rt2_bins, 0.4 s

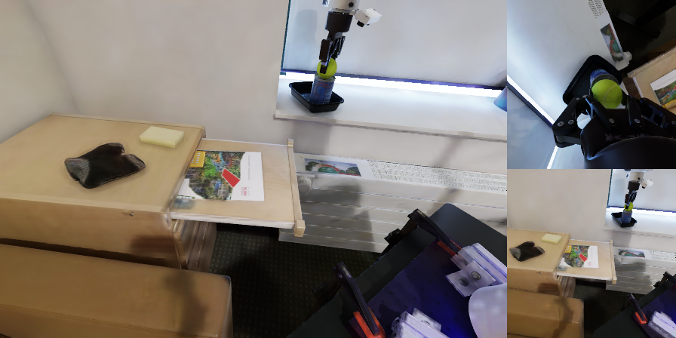R 688 -319 183, -1 0 -100, -34 94 1, 61. Camera 137 358 407, 63 -45 -64, -54 -84 6

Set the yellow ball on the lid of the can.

0 128 128 128 128 127 128 0
